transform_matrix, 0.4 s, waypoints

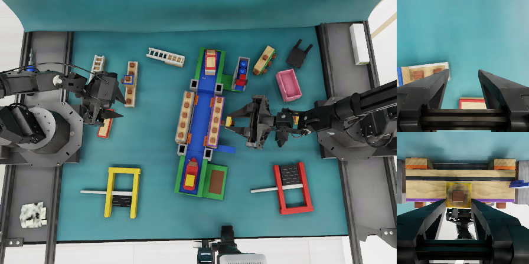R 18 -96 69, 16 84 -51, -98 19 1, 30. L 67 239 73, -7 -49 -87, -99 17 -1, 38. Camera -164 7 800, 21 0 -98, -2 -100 0
right matrix: -0.103 -0.981 0.163 0.018 -0.503 0.193 0.843 -0.096 -0.858 0.005 -0.513 0.069; gripper: 0.030
left matrix: -0.150 -0.986 -0.073 0.067 -0.854 0.166 -0.494 0.239 0.499 -0.012 -0.867 0.073; gripper: 0.038

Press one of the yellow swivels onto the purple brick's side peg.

right matrix: -0.100 -0.983 0.154 0.016 -0.514 0.183 0.838 -0.095 -0.852 0.005 -0.524 0.065; gripper: 0.016
left matrix: -0.150 -0.986 -0.074 0.067 -0.853 0.167 -0.494 0.239 0.500 -0.012 -0.866 0.073; gripper: 0.037
